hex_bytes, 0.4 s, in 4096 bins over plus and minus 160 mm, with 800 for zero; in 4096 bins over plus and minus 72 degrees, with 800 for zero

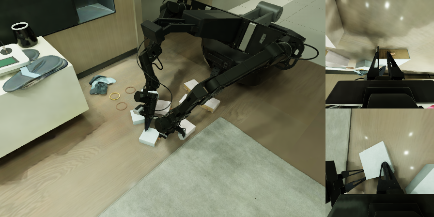R -93 900 702, -19 75 -64, -71 34 62, 0. L -12 920 675, -38 91 16, -38 1 -93, 20. Camera 948, 0 73 69, 100 0 0

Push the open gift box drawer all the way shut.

8327E27E680580C7FCFFF88880C79A8027F6800D0E
